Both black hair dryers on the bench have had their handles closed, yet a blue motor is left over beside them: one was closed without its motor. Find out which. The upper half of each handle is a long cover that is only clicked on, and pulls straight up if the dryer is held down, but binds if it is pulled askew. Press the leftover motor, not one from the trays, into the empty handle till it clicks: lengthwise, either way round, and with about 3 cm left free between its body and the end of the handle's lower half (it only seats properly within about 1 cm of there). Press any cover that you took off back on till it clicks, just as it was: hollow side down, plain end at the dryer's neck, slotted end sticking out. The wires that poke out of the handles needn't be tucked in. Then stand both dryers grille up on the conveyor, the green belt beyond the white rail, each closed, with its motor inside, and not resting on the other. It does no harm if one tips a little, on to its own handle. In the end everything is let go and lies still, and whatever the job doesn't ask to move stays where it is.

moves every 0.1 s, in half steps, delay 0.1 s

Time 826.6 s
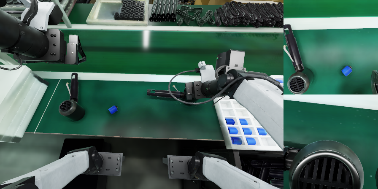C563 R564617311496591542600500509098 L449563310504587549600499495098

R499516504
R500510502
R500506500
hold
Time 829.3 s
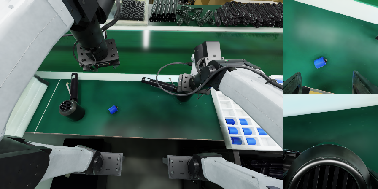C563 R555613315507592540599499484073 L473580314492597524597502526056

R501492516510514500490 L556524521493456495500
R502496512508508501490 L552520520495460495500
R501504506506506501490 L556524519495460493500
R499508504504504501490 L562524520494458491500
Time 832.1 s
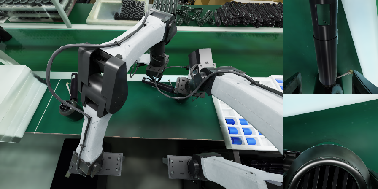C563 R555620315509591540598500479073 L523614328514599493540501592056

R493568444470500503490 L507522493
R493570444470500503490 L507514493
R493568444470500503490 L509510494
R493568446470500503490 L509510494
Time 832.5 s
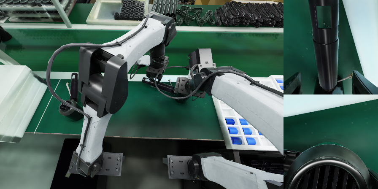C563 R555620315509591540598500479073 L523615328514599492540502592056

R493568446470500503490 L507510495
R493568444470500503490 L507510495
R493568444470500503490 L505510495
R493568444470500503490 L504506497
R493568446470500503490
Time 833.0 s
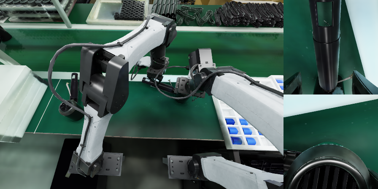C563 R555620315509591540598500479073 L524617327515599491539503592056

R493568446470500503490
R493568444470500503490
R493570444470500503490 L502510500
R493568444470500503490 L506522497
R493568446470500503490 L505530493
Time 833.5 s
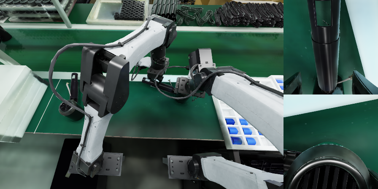C563 R555620315509591540598500479073 L524618327515598491539502592056

R493568446470500503490 L505530491
R493568446470500503490 L503524493
R493568444470500503490 L503518495
R493570444470500503490 L502510498
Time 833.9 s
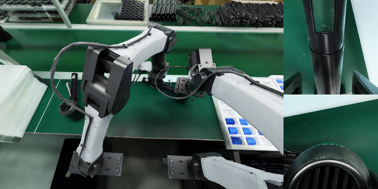C563 R555620315509591540598500479073 L525624326515598491539503592056

R493568444470500503490 L502510500
R493568446470500503490 L500512500
R493568446470500503490 L500514498
R493568444470500503490 L498516498
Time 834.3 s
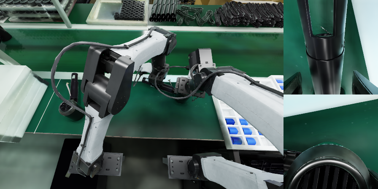C563 R555620315509591540598500479073 L525626326515598491539502592056

R493568444470500503490 L498510498
R493568446470500503490
R493568446470500503490
R493568444470500503490
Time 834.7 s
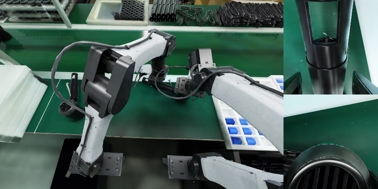C563 R555620315509591540598500479073 L525627326515598491539503592056

R493570444470500503490
R493568444470500503490
R493568446470500503490
R493568446470500503490
R493568446470500503490 L500496502
R493568444470500503490 L500492502
R493570444470500503490 L500494502
R493570444470500503490 L501494504
R493568446470500503490 L501494504
R493568446470500503490 L501494504
R493568446470500503490 L501494504
R493568444470500503490 L503494504
R493568444470500503490 L503494506
R493568444470500503490 L503494506
R493568446470500503490 L501494504
R493568446470500503490
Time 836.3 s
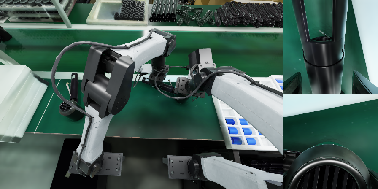C563 R555620315509591540598500479073 L525627326515598491539502592056

R493568444470500503490
R493570444470500503490
R493570444470500503490
R493568446470500503490 L500500500502500500460
R493568446470500503490 L500500500502500500460
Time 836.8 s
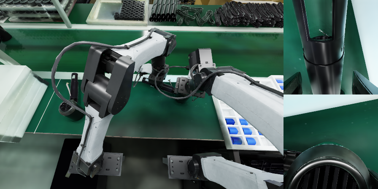C563 R555620315509591540598500479073 L525627326515598491539502592046

R493568446470500503490 L498500500500500500465
R493568444470500503490 L498500498500500500467
R493570444470500503490 L500500500500500500467
R493568444470500503490 L498500498500500500467
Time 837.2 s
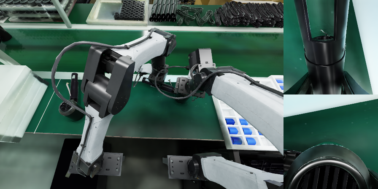C563 R555620315509591540598500479073 L525627326515598491539502592034

R493568446470500503490 L500494500502500500490
R493568446470500503490 L502488502
R493568446470500503490 L505480505504500497490
R493568444470500503490 L508472511507500495490
R493570444470500503490 L508466511507500495490
R493570444470500503490 L508460511507500495490
R493568446470500503490 L508454511507500495490
R493568446470500503490 L508448511507500495490
R493568446470500503490 L508440511507500495490
R493568444470500503490 L508442511507500495490
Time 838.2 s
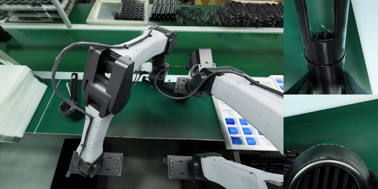C563 R555620315509591540598500479073 L526624326515598491539502592034

R493570444470500503490 L488456498504500497490
R493568444470500503490 L474468492
R493568446470500503490 L463472486500500500490
R493568446470500503490 L468468489
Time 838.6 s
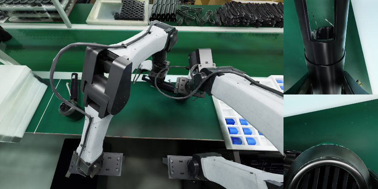C563 R555620315509591540598500479073 L525621325514598490539503592034

R493568446470500503490 L472468490
R493568444470500503490 L473472486
R493570444470500503490 L475474486
R493570444470500503490 L478474489506498497490
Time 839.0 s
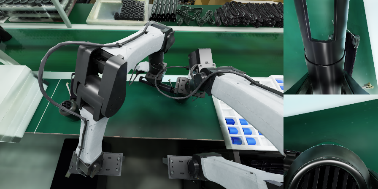C563 R555620315509591540598500479073 L521620322513598488540506592034

R493568446470500503490 L481474493508498497490
R493568446470500503490 L480476491508498497490
R493568446470500503490 L480476491505498495490
R493568444470500503490 L483476495505498495490
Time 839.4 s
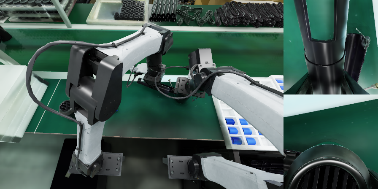C563 R555620315509591540598500479073 L519620320513598488540506592034

R493570444470500503490 L486476502505498495490
R493568444470500503490 L489476506506498497490
R493568446470500503490 L491478506506498497490
R493568446470500503490 L491476506508498497490
R493568446470500503490 L491476506506498497490
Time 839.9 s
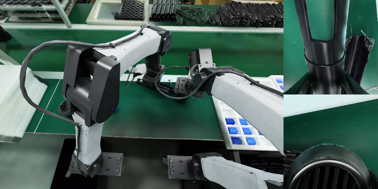C563 R555620315509591540598500479073 L518619319513598488540506592034

R493568444470500503490 L492480503506500497490
R493570444470500503490 L494488503
R493568444470500503490
R493568446470500503490
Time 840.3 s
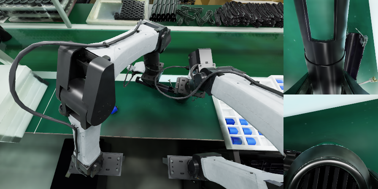C563 R555620315509591540598500479073 L518616320515598491539502592034

R493568446470500503490
R493568446470500503490
R493568444470500503490
R493570444470500503490
R493570444470500503490 L496504486
R493568446470500503490 L489506471
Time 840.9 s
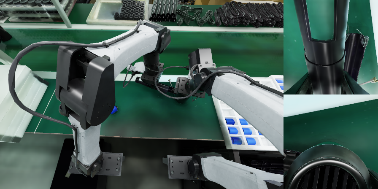C563 R555620315509591540598500479073 L517617319515598491540503592034

R493568446470500503490 L484520454
R493568446470500503490 L486534448
R493568444470500503490 L492550461498498500490
R493570444470500503490 L498556474
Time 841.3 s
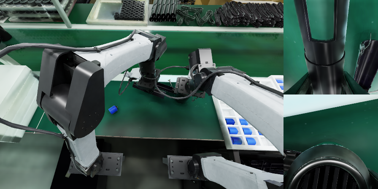C563 R555620315509591540598500479073 L514621314516598492539501592034

R493568444470500503490 L506554485
R493568446470500503490 L506538487
R493568446470500503490 L508534489
R493568446470500503490 L508536489
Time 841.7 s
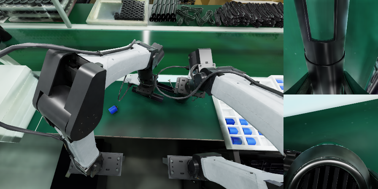C563 R555620315509591540598500479073 L513627312516598493539500592034

R493568444470500503490 L508538489494500503490
R493570444470500503490 L508538487494500503490
R493568444470500503490 L508538487493500505490
R493568446470500503490 L506540487493500505490
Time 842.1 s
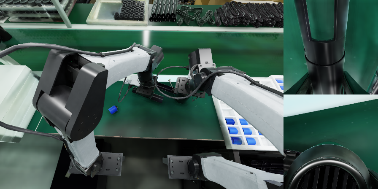C563 R555620315509591540598500479073 L513630313517598495539498592034

R493568446470500503490 L506538487493500505490
R493568446470500503490 L506542485491500506490
R493568444470500503490 L506542485491500506490
R493570444470500503490 L506538487491500506490
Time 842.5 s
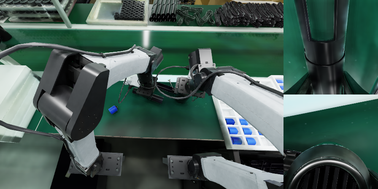C563 R555620315509591540598500479073 L513631313518598495539498592034

R493568444470500503490 L506534485491500506490
R493568446470500503490 L506530487491500506490
R493568446470500503490 L506530487491500506490
R493568444470500503490 L506530487493500505490
R493570444470500503490 L506528487493500505490
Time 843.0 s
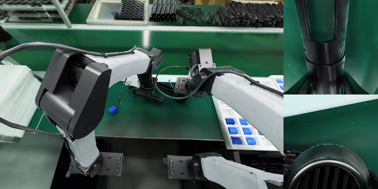C563 R555620315509591540598500479073 L513633313517598494539499592034

R493568446470500503490 L506522489494500503490
R493568446470500503490 L505512491
R493568446470500503490 L501506496
R493570444470500503490
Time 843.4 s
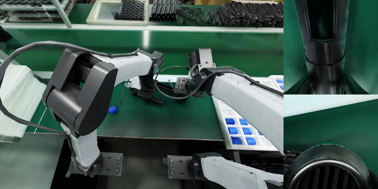C563 R555620315509591540598500479073 L514636311515598492539502592034

R493570444470500503490
R493568446470500503490 L502502500498500500523
R493568446470500503490 L502500500498500500523
R493568446470500503490 L502500500500500500519
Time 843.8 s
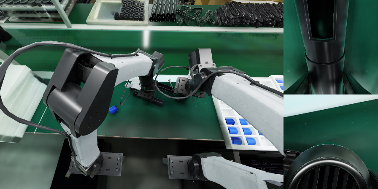C563 R555620315509591540598500479073 L514636311515598491539502592046

R493570444470500503490 L502496502
R493570444470500503490 L502494502
R493568446470500503490 L502494502
R493568446470500503490 L508480511504500497500
R493568446470500503490 L513466520507500495500
R493568444470500503490 L514450522507500495500
R493570444470500503490 L511442517507500495500
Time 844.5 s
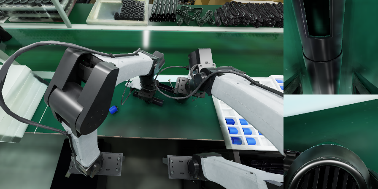C563 R555620315509591540598500479073 L514635312515598492539502592056

R493568444470500503490 L498434502504504497500
R493568446470500503490 L489422494502510498500
R493568446470500503490 L481424497505526495500
R493568446470500503490 L477434506511540490500
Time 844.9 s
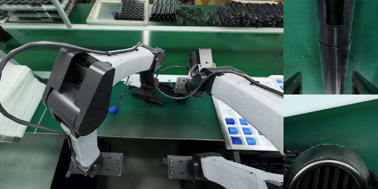C563 R555620315509591540598500479073 L512629309512598486540508591056

R493568444470500503490 L471452507510550488500
R493570444470500503490 L462462506508554489500
R493568444470500503490 L460466504506556487500
R493568446470500503490 L460468500506558487500
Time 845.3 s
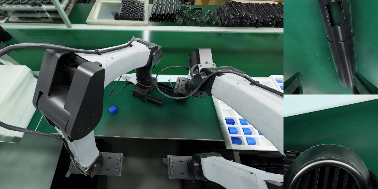C563 R555620315509591540598500479073 L508625307510598483560507580056

R493568446470500503490 L459470498506560487500
R493568444470500503490 L459472495504560489500
R493570444470500503490 L456476493502560489500
R493568444470500503490 L454478491503560491500
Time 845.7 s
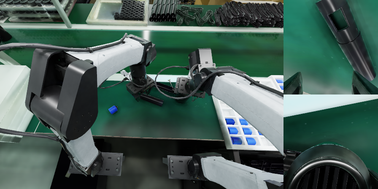C563 R555620315509591540598500479073 L503623306509597479580506560056

R493568446470500503490 L450478494503558491500
R493568446470500503490 L450478492503558491500
R493568446470500503490 L448480492505560493500
R493568444470500503490 L446480492505560495500
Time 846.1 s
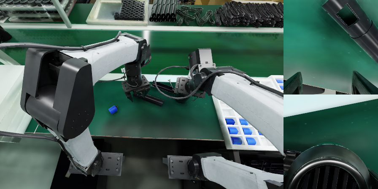C563 R555620315509591540598500479073 L497622304506596474593504536056

R493570444470500503490 L444480493505560495500
R493568444470500503490 L442482493504560497500
R493568446470500503490 L442482493504560497500
R493568446470500503490 L442482493504560497500
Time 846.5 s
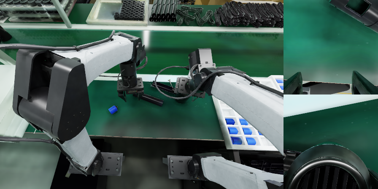C563 R555620315509591540598500479073 L491620302501596472600501509056

R493568446470500503490 L442482493504560497500
R493568444470500503490 L442480491504560499500
R493570444470500503490 L442482491504560499500
R493568444470500503490 L440482491502560500500
